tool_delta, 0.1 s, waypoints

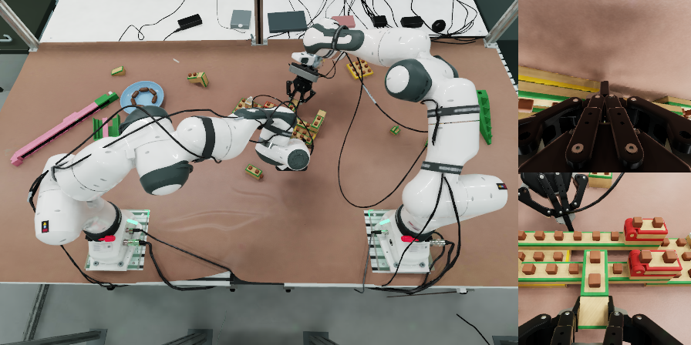R 132 1039 806, -35 75 -56, -87 -3 50, 32. L 104 1066 647, -1 75 66, -100 -2 1, 0. Camera 1087, -2 91 42, 100 2 0

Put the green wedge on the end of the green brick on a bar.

R516495508503503501468 L499500500500498500501
